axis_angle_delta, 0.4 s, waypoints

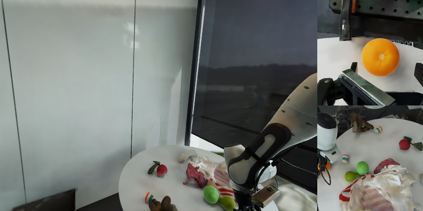R 278 -8 77, -39 -7 -92, -16 99 -1, 88. Camera 2 529 639, 94 -32 -14, -32 -95 7

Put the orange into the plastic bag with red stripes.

position: -0.8 -0.4 -2.7; rotation: 0.94 0.32 -0.14 0.7; gripper: 8.9
